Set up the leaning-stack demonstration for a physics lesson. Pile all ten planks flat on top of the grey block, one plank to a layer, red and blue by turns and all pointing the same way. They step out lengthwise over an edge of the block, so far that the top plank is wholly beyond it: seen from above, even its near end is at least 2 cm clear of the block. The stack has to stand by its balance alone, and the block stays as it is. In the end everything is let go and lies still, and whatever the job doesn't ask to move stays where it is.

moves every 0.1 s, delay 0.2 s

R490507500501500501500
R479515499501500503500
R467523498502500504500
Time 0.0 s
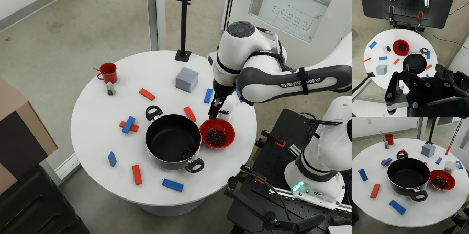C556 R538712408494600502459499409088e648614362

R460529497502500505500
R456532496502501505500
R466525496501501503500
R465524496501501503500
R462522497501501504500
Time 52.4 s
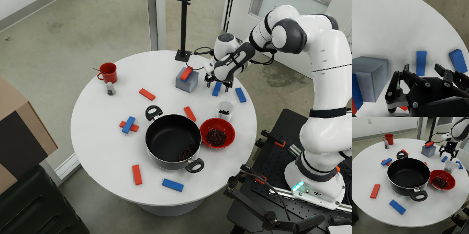C556 R558808510500600499594499466079e605659445

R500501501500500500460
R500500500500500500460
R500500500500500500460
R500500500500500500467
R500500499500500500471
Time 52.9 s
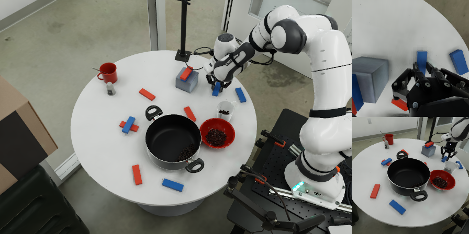C556 R558808510500600499594500466031e605659445

R500500499500500500471
R500500499500500500471
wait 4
R500488499
R500475500
R495454500
R490434500
R476424500500502500490
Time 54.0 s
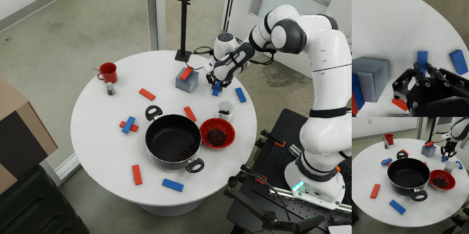C556 R557807511500600499594500466029e604658445

R465423498499504500490
R459438497499505500490
R457455498499506500490
R457470500499507500490
R469483501499506500490
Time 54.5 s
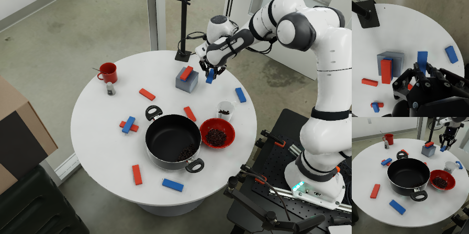C556 R546784513500600500593500464029e604648439

R469485503499506500490
R466486506499506500490
R460485508499507500490
R465488508499506500490
R465492508499505501490
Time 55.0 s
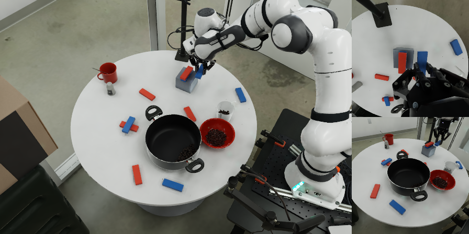C556 R533776512500600500591500460029e598648436

R469497508499505501490
R472500508499505501490
R475501508499505501490
R478501507499505500490
R485500506499504500490
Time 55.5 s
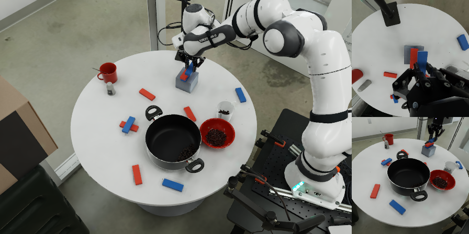C556 R521773513500600500590500456029e593652437

R491503506499503500490
R495506505
R498508505
R499509504
R499509504
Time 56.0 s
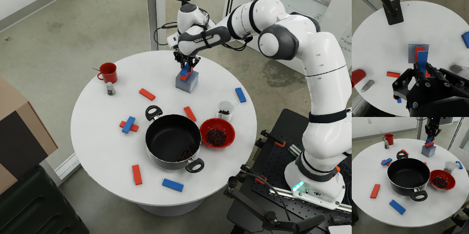C556 R516775514500600500589500455029e590656437

R499508504
R498505505
R498502505
R498500506
R498499505
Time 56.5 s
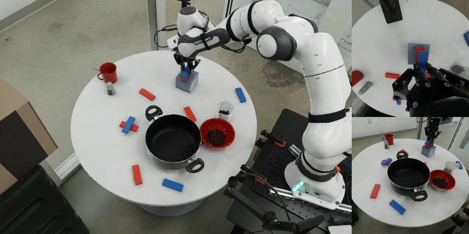C556 R517778514501600498589499455029e590658438

R499499505
R499499505
R499500504
R499500503
hold
hold
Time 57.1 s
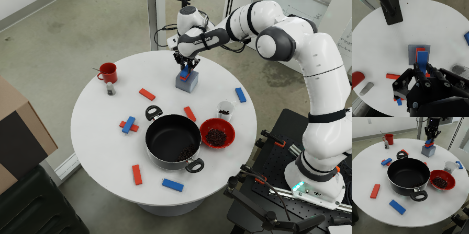C556 R516778515501600499589499454029e590659438

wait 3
R500503500
R500506500
R500505500
R500507501501500501490
R499508502
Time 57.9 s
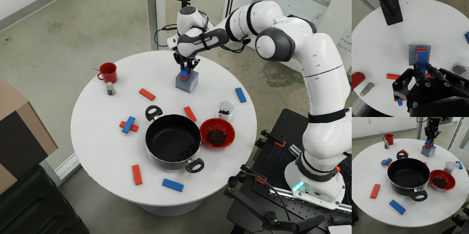C556 R516779515500600499588499453029e589660439

R499506502
R499505501
R498502501
R498501502
R498500502
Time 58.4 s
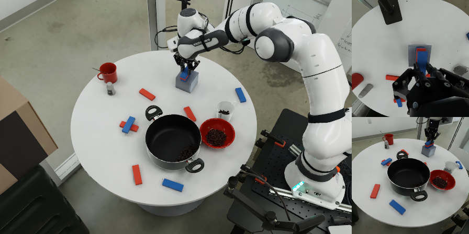C556 R517781515500600499588499453029e589661439

R499500502
hold
hold
hold
hold
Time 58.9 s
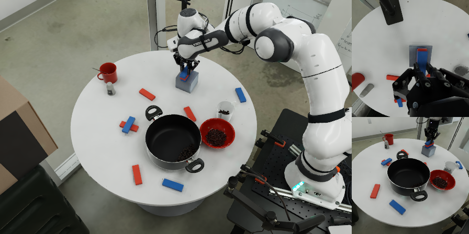C556 R516781516500600500588500453029e589661439

hold
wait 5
R501500499500500500535
R501499499500500500535
R501499500500500500535
R501499500500500499526
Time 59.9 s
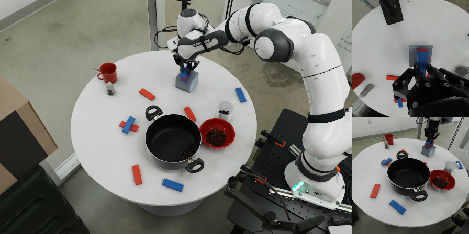C556 R516781515499600500588501453033e589661439

R501499500500500499516
R501499500500500499507
hold
hold
hold
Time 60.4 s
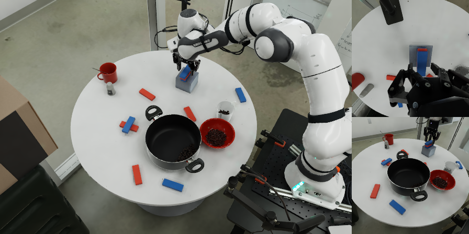C556 R516781516499600500588501453064e589661439

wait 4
R500486499500500500511
R500473499500500500511
R493463497499504501522
R485459493499508501513
R480470490498516503512
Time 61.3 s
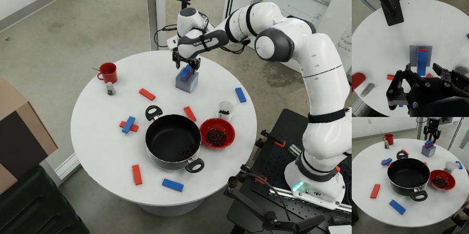C556 R516778516500600501588501453075e589660438

R478483489497522505500
R476498489497526506500
R476508491497527506500
R474512493497528507500
R469515494498528508500
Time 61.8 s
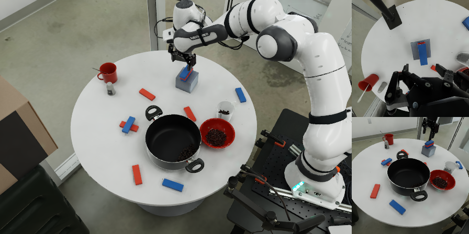C556 R510769513497600501576502434088e588655435

R466517496499529508500
R465518497499529508500
R464518498499529508500
R463517499499529509500
R463517500500529509500
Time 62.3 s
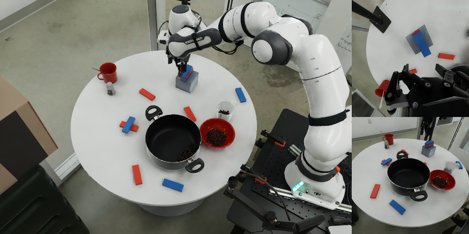C556 R501772509492600501548504412088e584657434

R464517501500529509500
R464517501500529508500
R464517500499529508500
R464517500499529508500
R464517500500529508500
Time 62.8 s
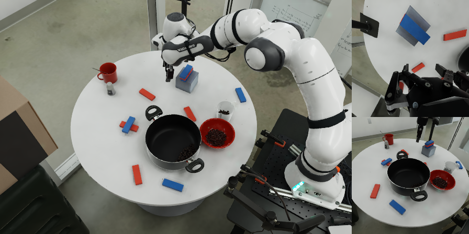C556 R491776506486599504513506401088e579661431

R466517501500529508500
R468518502500529508500
R471518502500529508500
R474518503500528508500
R477518504500528508500
